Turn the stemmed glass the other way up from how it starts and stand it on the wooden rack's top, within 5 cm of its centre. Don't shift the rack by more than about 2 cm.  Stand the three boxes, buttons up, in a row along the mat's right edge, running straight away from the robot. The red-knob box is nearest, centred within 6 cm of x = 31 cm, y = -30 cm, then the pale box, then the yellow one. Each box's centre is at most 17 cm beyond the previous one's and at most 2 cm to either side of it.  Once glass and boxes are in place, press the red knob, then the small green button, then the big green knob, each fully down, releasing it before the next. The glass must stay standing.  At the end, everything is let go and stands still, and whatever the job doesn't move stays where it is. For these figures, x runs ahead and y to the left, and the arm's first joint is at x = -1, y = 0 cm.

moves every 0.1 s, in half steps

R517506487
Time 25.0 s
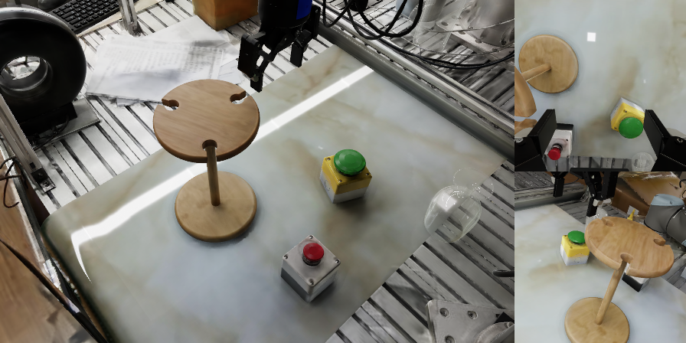C552 R509619392497600500429498430087

R531512473500502498500
R560526438500504498500
R584538407501506496500
R595552367501508494500
R599562337501508494500
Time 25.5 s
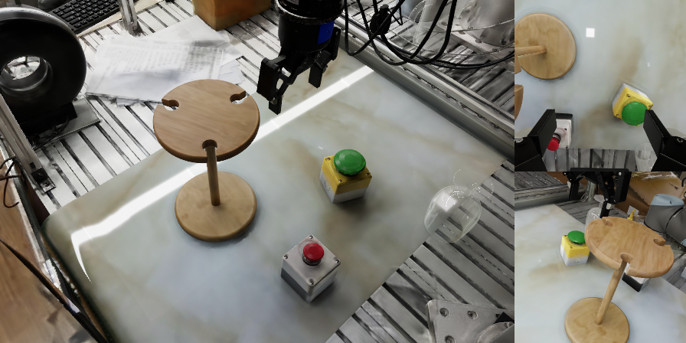C552 R518623381498600500428499431087

R587570312501510496500
R572576295500508498500
R547578287500510498500
R525578281500510500500
R499580305500508500500
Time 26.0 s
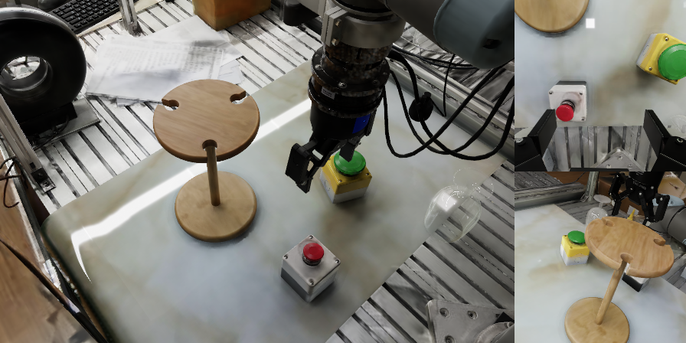C552 R527634351500600500424500435087

R478582327500508500500
R477582380
R482580421
R489560457
R494540479
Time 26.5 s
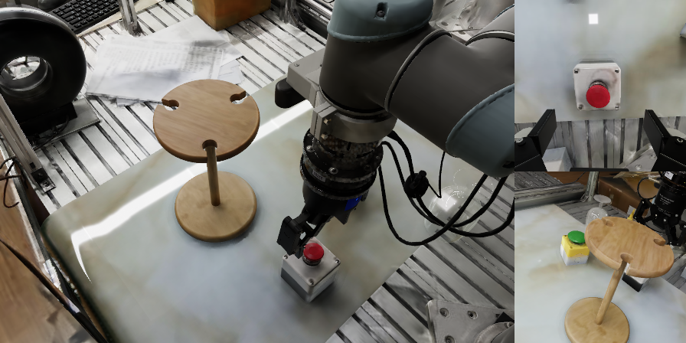C552 R525646333500600500422500437087

R498522489
R499510496
R500504498
hold
hold
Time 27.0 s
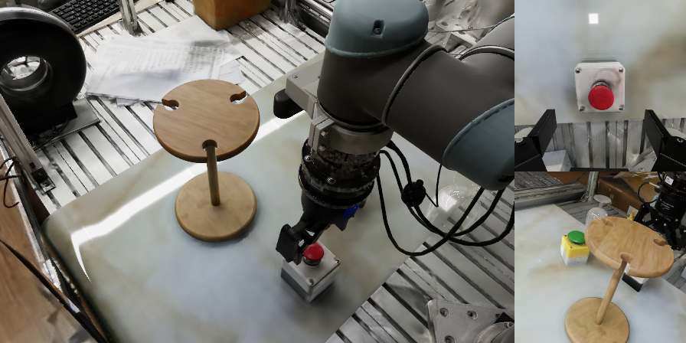C552 R524648332500600500422500437087

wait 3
R500516500
R500534500
R500568500500498500500
R500598500
R500610500
R500614500
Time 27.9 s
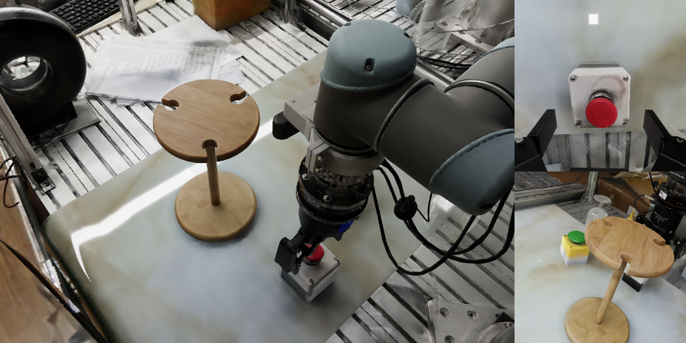C552 R524658332500600500423500437087

R502596500
R502578500
R502546500500500500460
R502520500500500500460
R502500500500500500460
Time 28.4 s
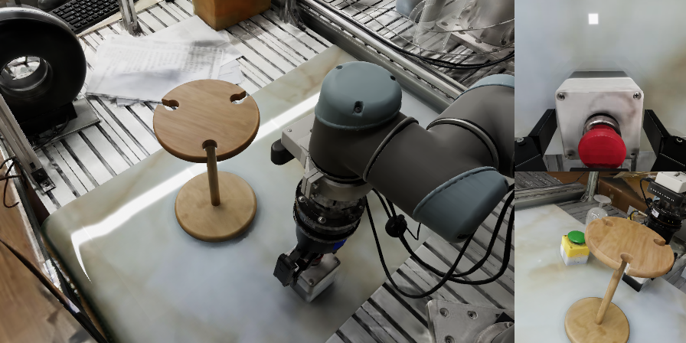C552 R524668332500600500423500436079

R500488500
R500464500500500500460
R500440502500500500460
R500424502500500500460
R500416502500500500460
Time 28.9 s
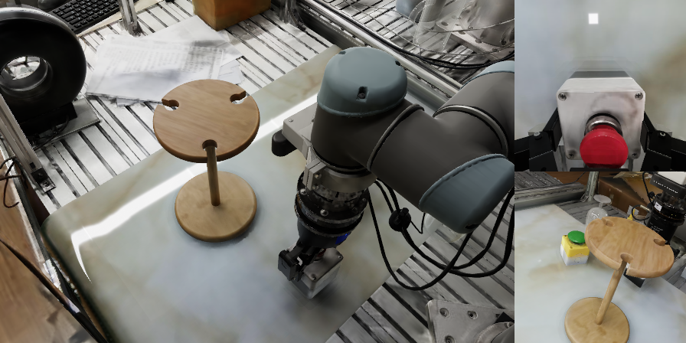C552 R525662332500600500423500436071

R500434502
R500454502
R500472502
R500484502
R500492502
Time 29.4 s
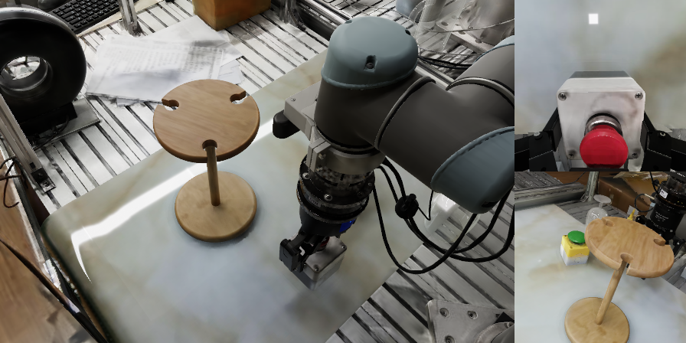C552 R525655332500600500423500436071

hold
hold
R500504500
R500506500
R500506500
R500504500
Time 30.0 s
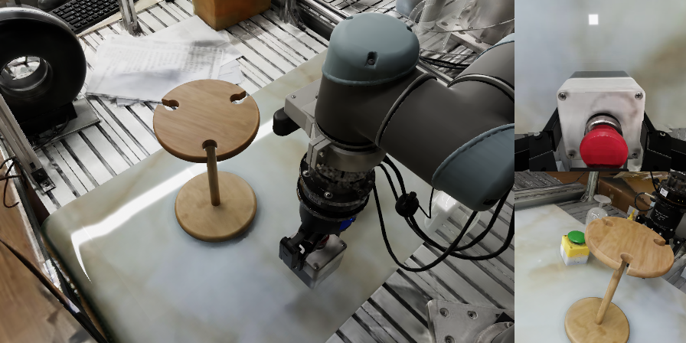C552 R524655333500600500423500436071

R500504498
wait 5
R508486514
R515474529
R537448564
R556426594
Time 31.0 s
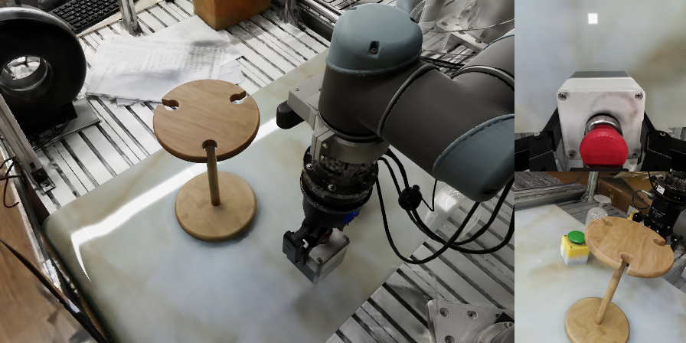C552 R526653336500600500423500436071

R583414623
R606408643
R631416652500498500490
R648426657
R665446654
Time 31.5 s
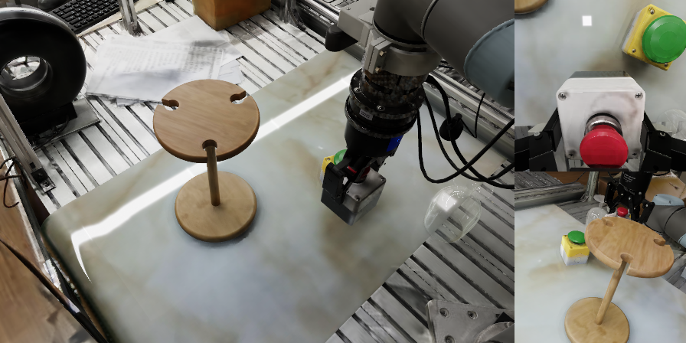C552 R542641357500600500423500436071

R676462652
R683478645
R690488642
R695506633
R698518627
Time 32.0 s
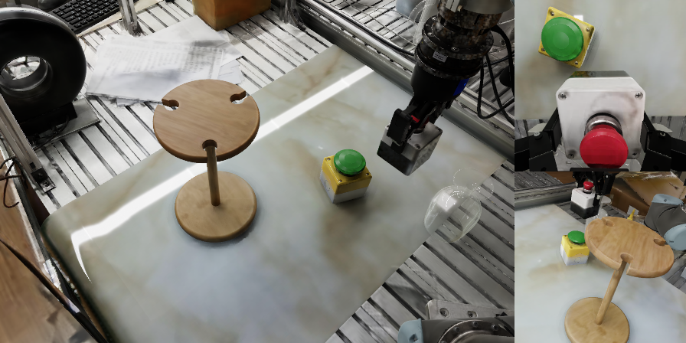C552 R569638378500600499424500435071

R701544612
R702566598
R688598575502498500490
R673628554
R630638534
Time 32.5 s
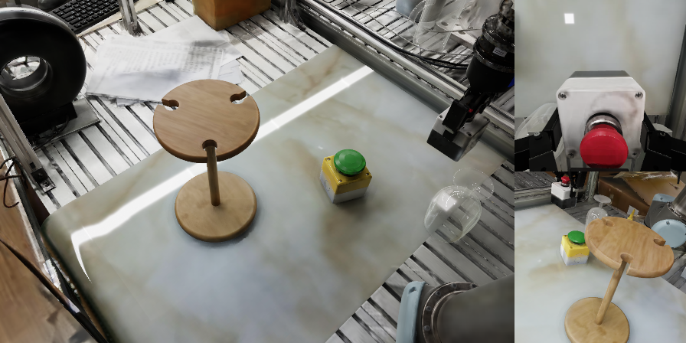C552 R598649393500600500424500435071

R592640519
R555616510
R530592503
R514560501
R508536501
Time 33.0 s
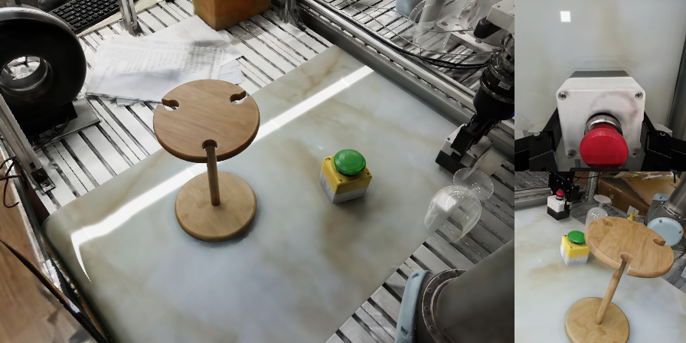C552 R607666394500600500424500435071

R504518501
R504508501
R502504500
hold
hold
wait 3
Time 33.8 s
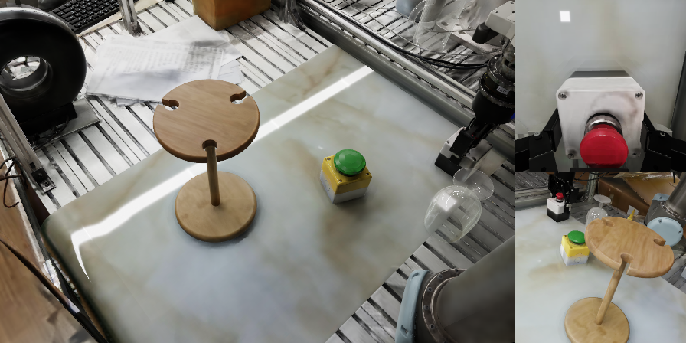C552 R607667394500600500424500435071

R500498500500500500516
R500498500500500500516
R500482500500500500516
R500464500500500500516
R495422495500500500512
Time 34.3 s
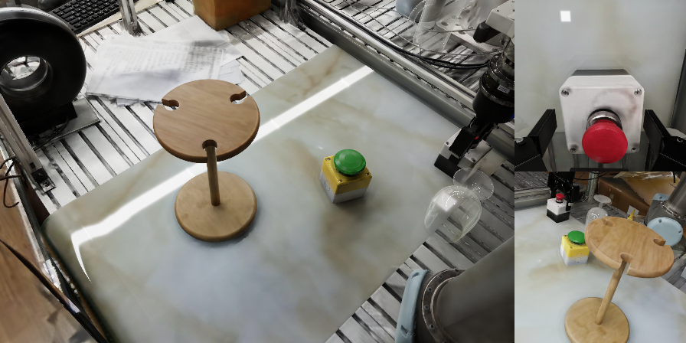C552 R607666394500600500424500435087

R488384490
R456358460500498498500
R425342430
R393350395500494498500
R373360369500492500500
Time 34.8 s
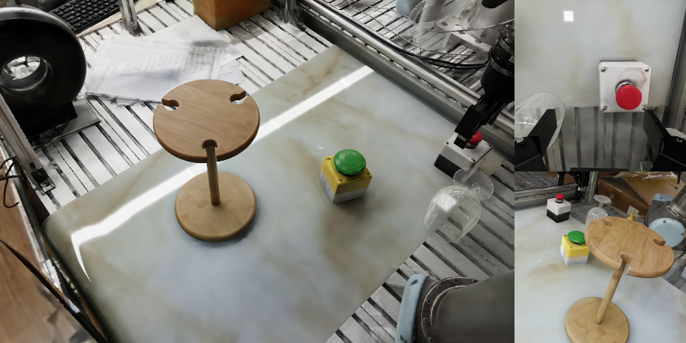C552 R599646387500600500425500434087

R362386343500492500500
R359408324500492500500
R364436307500492500500
R370458296500492500500
R381484283500490500500
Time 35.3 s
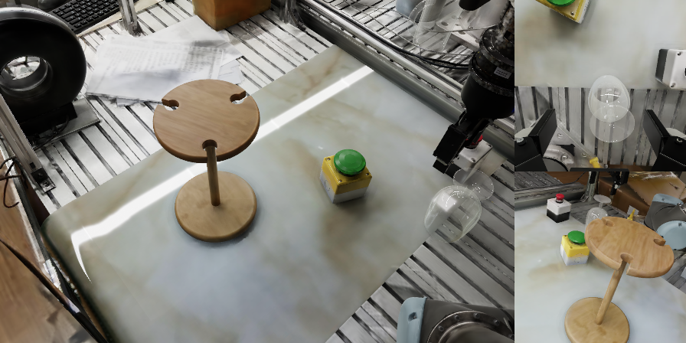C552 R580633364500600500427500431087

R388500278500490500500
R394512276500490500500
R397520272500492500500
R401524271500492500500
R403526271500492500500
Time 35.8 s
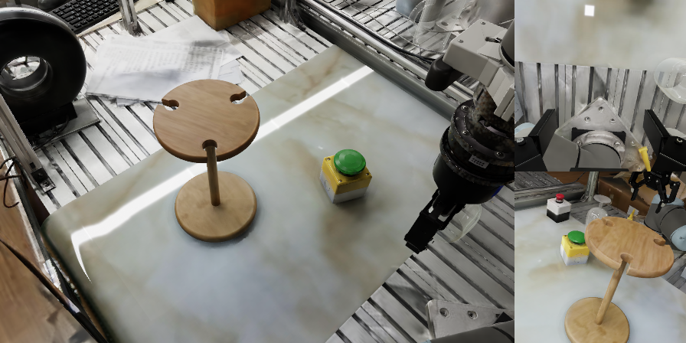C552 R561634328500600500431500428087

R403528271500492500500
R405528271500492500500
R405530271500492498500
R405530271500492500500
R417540294500492498500
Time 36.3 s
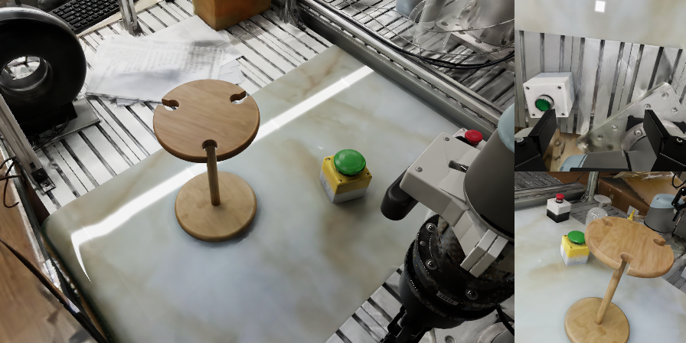C552 R545638294500600500434500425087

R428548316500494500500
R451556367
R469562411
R483550450
R492534474
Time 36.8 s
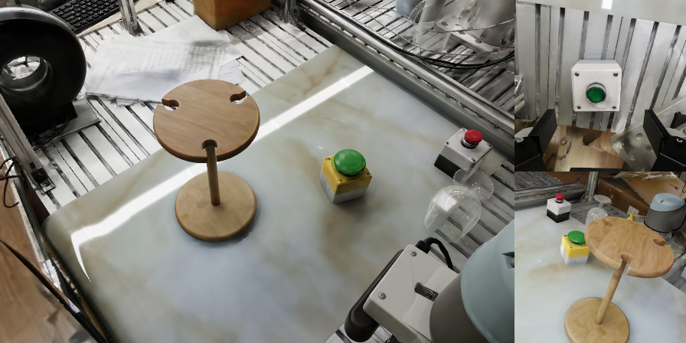C552 R538646275500600500435500424087

R496520487
R499510494
R500506498
hold
hold
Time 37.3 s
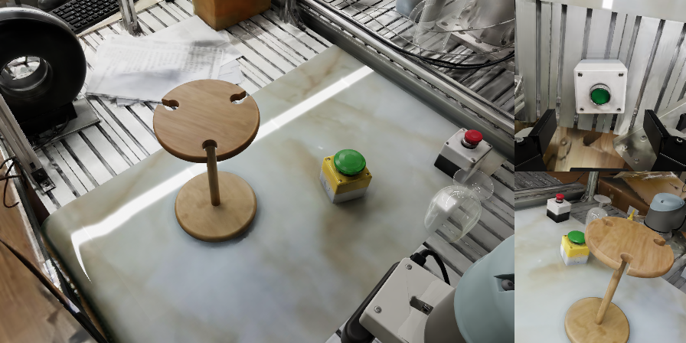C552 R537648274500600500436500424087

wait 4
R500516500
R498532500
R498566500
R498596498
R500610498
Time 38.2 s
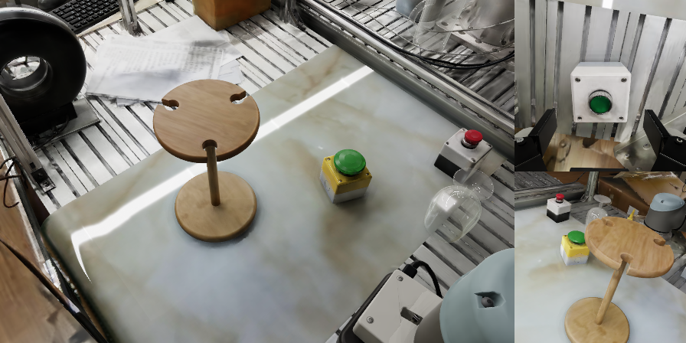C552 R537655274500600500436500423087

R500614498
R500596500
R500578500
R500546500500498500460
R500518500500498500460
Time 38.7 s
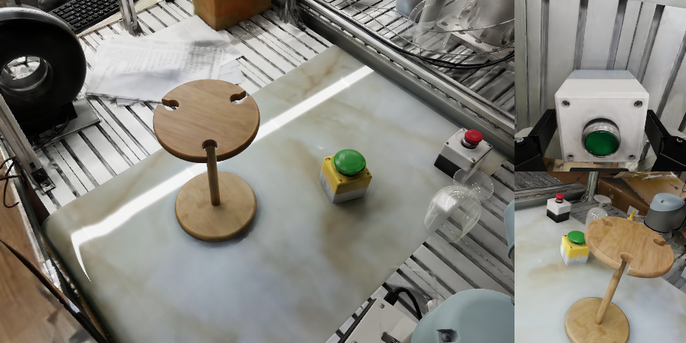C552 R537668274500600500436500423086

R500498500500500500460
R500486500
R500462500500500500460
R500438500500500500460
R498422500500500500460
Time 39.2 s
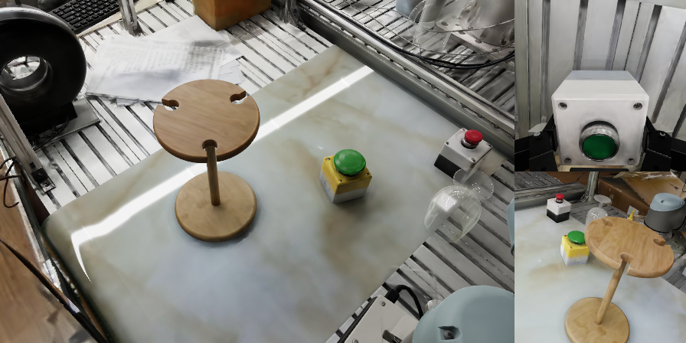C552 R538665274500600500436500423070

R500414500
R500432500
R500452500
R500472500
R498484500
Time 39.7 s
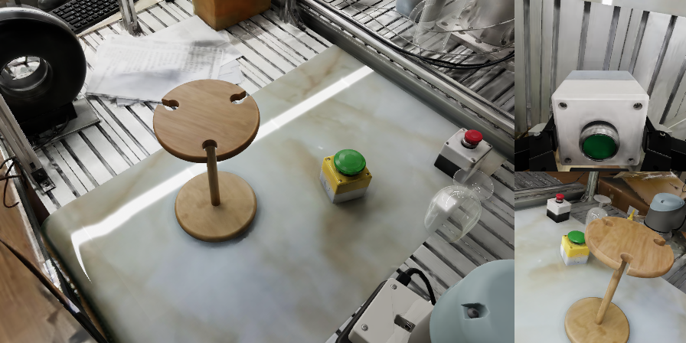C552 R538656274501600500436500423070

R498492500
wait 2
R500504500
R500504500
R500504500
R500504500
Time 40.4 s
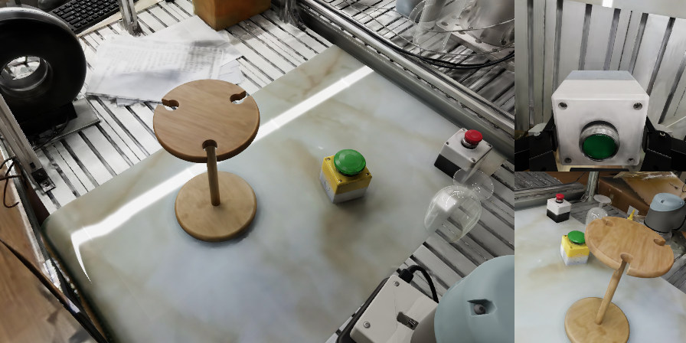C552 R537655274500600500436500423070

R500504500
hold
hold
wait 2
R506496523
R510492547
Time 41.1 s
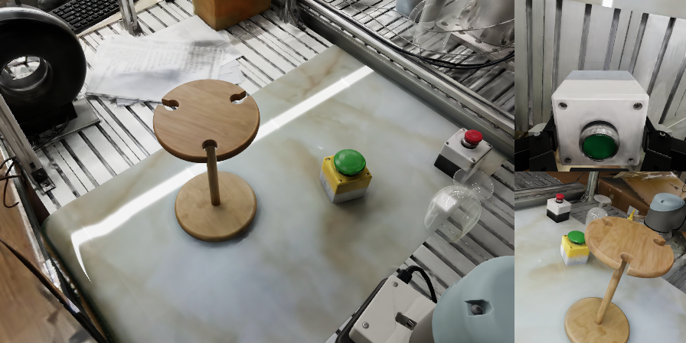C552 R537656274500600500436500423070

R521484597500502500490
R530476640500504500490
R539468680500506500490
R546464707500508500490
R549458724500508500490
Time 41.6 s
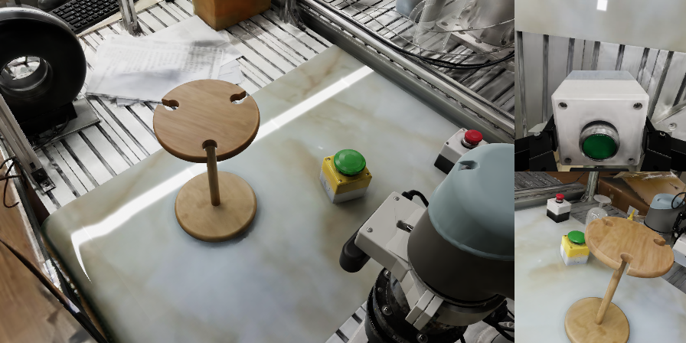C552 R541652296501600500434500424070

R551456735502508500490
R554456739502508500490
R554456741502508500490
R555456744500508500490
R555456746500508502490
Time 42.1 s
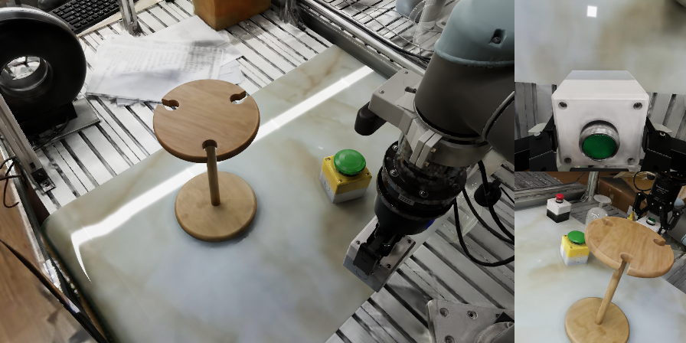C552 R548646332501600500431500427070

R557456746500508502490
R557458746500508500490
R568468744502508500490
R578478742502508500490
R598498733502508500490
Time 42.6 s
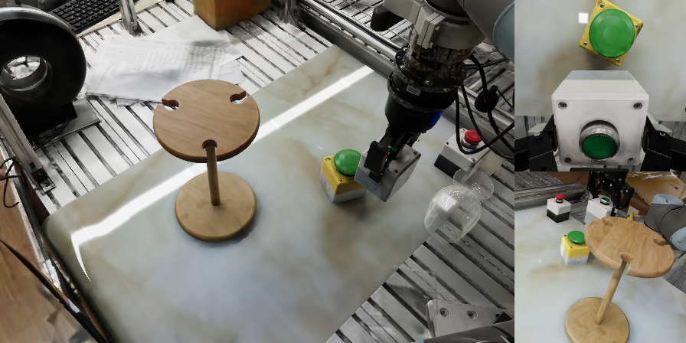C552 R557641368500600500428500430070

R614514726500508500490
R635538707500508500490
R652556692500508500490
R660582671500508500490
R661600655502508500490
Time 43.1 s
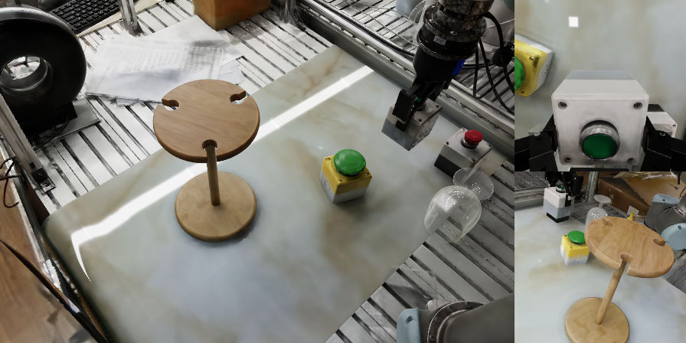C552 R577647399500600499426500433070

R631616619
R600628587
R564612552
R536594527
R518562513
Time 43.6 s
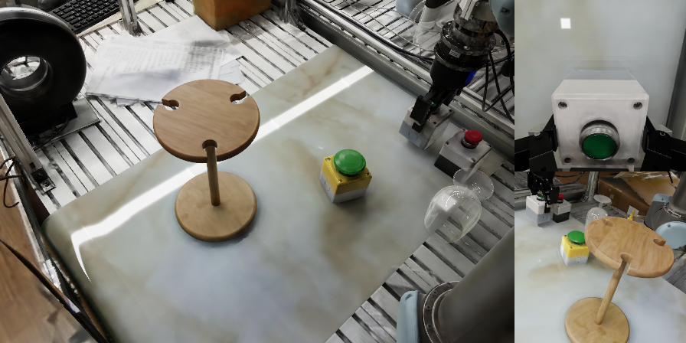C552 R591664412500600500424500435070

R509538506
R504520503
R502508500
hold
hold
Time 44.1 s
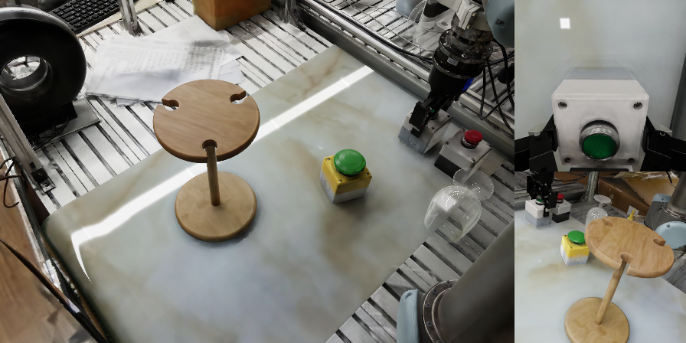C552 R592668412500600500424500435070

hold
hold
R502500500500500500517
R500498500500500500517
R500484500500500500517
R500470500500500500516
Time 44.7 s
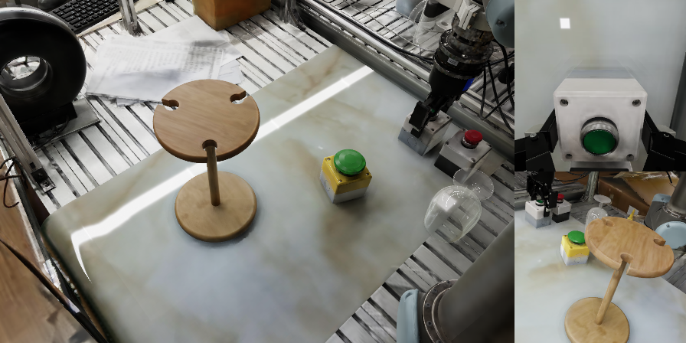C552 R592667412500600500424500435081

R496438499500500500512
R494408499
R462392477500510500500
R431384455500518500500
R389396427500528500500
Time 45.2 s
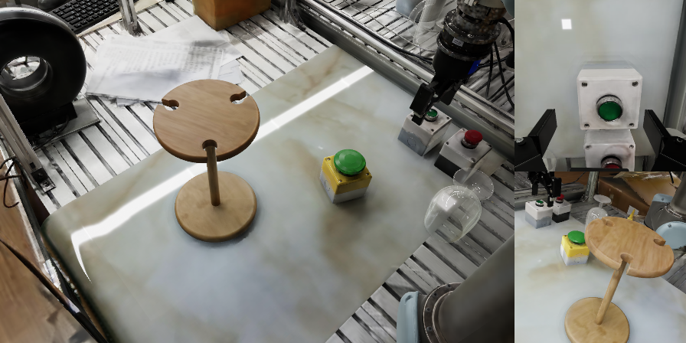C552 R588655410500600500422500437087

R361412406500534500500
R339430392500540500500
R326444381500542500500
R325458379500544500500
R325468377500544500500
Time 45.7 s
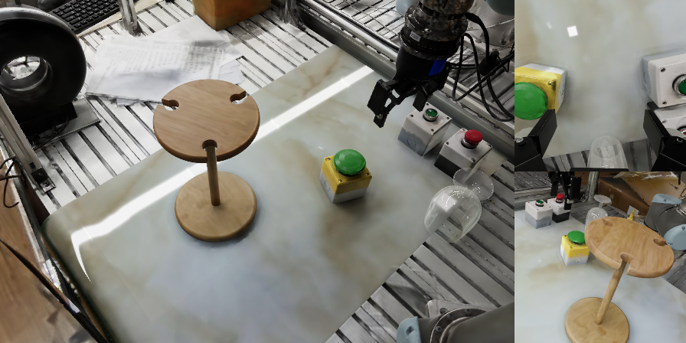C552 R564645394500600500411500455087

R347486391500538500500
R368502407500534500500
R411522433500522500500
R443536457500514500500
R470532476500508500500
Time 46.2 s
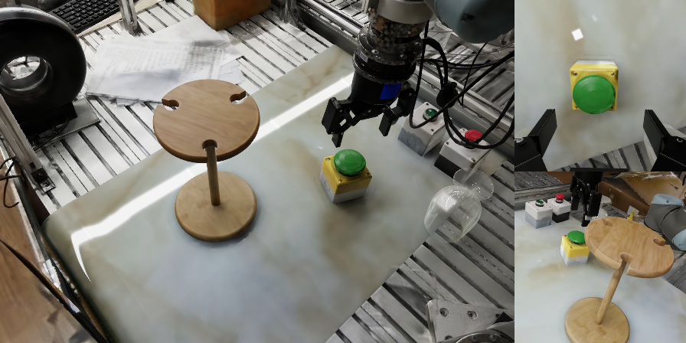C552 R546646382500600500405500469087

R484524487
R493514495
R496508497
R498504498
hold
